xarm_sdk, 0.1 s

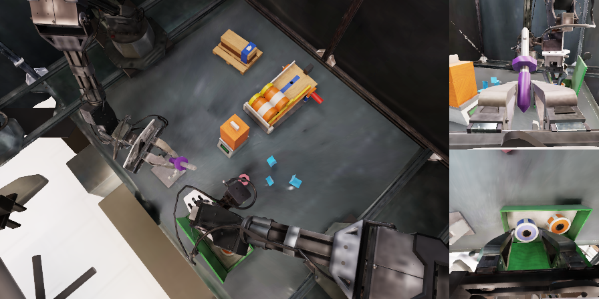R -202 -137 44, -1 2 -100, -7 -100 -2, 48. L -168 31 116, 33 -94 10, -94 -33 0, 14. Camera -187 -190 793, 19 22 -96, 74 -67 -1
right.set_servo_cartesian([-202.4, -137.4, 43.7, -179.0, 0.8, -3.9])
right.set_gripper_position(591)
left.set_servo_cartesian([-168.3, 31.1, 116.1, -2.0, -84.3, 111.3])
left.set_gripper_position(177)

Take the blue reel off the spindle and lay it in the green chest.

right.set_servo_cartesian([-196.3, -141.2, 21.9, -180.2, 0.2, -4.4])
right.set_gripper_position(55)
left.set_servo_cartesian([-168.3, 31.1, 116.2, -2.0, -84.2, 111.3])
left.set_gripper_position(0)
